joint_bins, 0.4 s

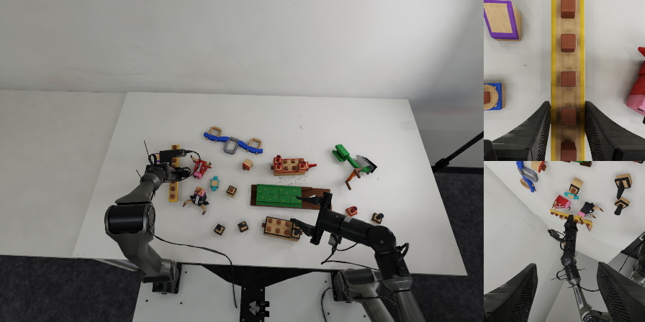R joints 8 42 -34 60 54 74, 169 -113 259, 45 77 -44, -85 23 -47, 59. L joints 6 100 -51 -3 22 1, 369 336 39, 39 6 -92, 12 -99 -1, 31. Camera -81 34 996, 48 3 -88, 4 -100 -1

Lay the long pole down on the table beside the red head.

128 128 128 128 128 128 153 128 130 130 128 125 128 0
